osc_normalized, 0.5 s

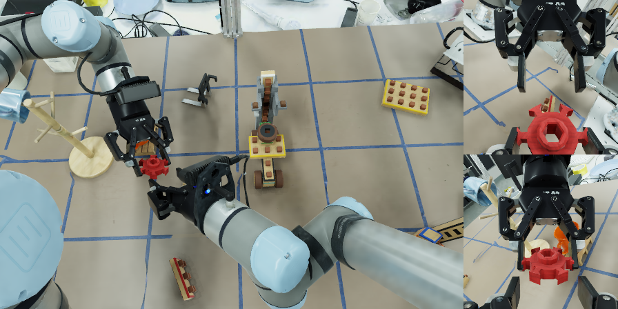R 387 137 243, 58 67 -46, 52 -74 -42, 60. L 422 174 218, -83 -32 -45, -52 74 43, 64. Camera 177 -20 802, 42 4 -91, -2 -100 -5

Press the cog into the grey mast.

[0.033, 0.039, -0.023, 0.000, 0.000, 0.000, -0.36, 0.000, 0.000, 0.000, 0.000, 0.000, 0.000, 0.46]
